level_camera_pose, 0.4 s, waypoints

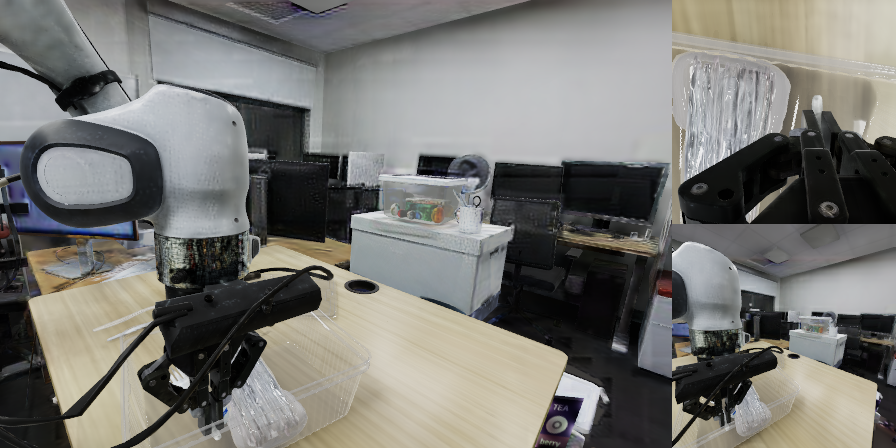R -127 299 308, 1 100 -4, -75 -2 -66, 9. Camera 353, 1 22 98, 100 -5 0
R468575327501600496425498434009

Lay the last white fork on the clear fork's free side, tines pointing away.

R467552330500600500412500452000
